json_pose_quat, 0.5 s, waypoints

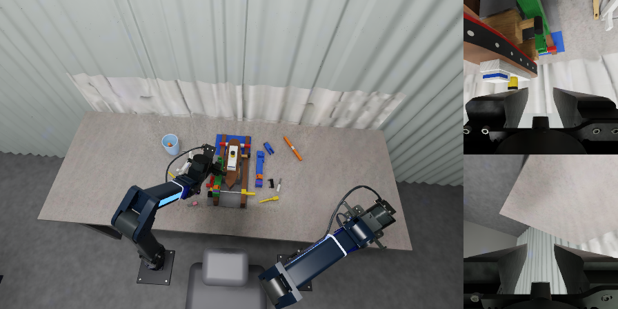R 138 -469 315, 32 -51 -80, 84 55 -1, 37. L 405 73 213, 76 -27 -59, 34 94 2, 36. Camera -82 -27 1173, 47 2 -88, 4 -100 0
{"right": {"position": [0.138, -0.469, 0.315], "rotation": [0.275, 0.450, 0.836, -0.156], "gripper": 0.037}, "left": {"position": [0.405, 0.073, 0.213], "rotation": [0.445, 0.160, 0.878, -0.070], "gripper": 0.036}}

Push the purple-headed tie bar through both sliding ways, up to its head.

{"right": {"rotation": [0.275, 0.450, 0.835, -0.155], "gripper": 0.038}, "left": {"position": [0.319, 0.158, 0.056], "rotation": [0.320, 0.013, 0.947, -0.004]}}
